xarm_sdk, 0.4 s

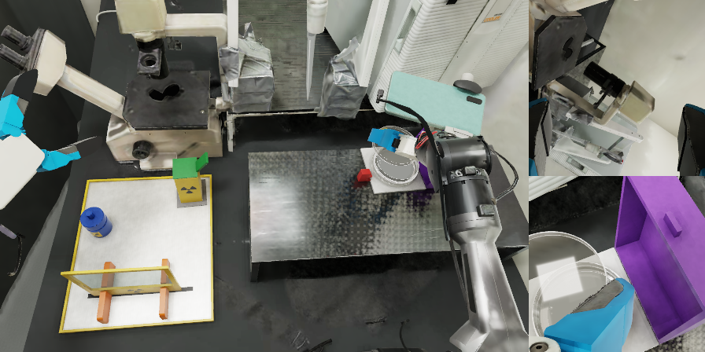R 405 -368 235, 61 -25 -75, -45 -89 -8, 96. L 451 257 369, 91 -38 -19, 36 44 82, 125. Camera -3 10 856, 50 -12 -86, -14 -99 6
right.set_servo_cartesian([404.5, -367.6, 235.5, -174.2, -41.0, -30.9])
right.set_gripper_position(554)
left.set_servo_cartesian([450.6, 256.7, 369.2, 103.1, 32.2, 74.4])
left.set_gripper_position(721)

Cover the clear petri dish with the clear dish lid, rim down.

right.set_servo_cartesian([397.1, -383.7, 212.8, -179.7, -36.2, -27.8])
right.set_gripper_position(536)
left.set_servo_cartesian([452.9, 265.0, 382.4, 100.9, 31.3, 74.7])
left.set_gripper_position(724)
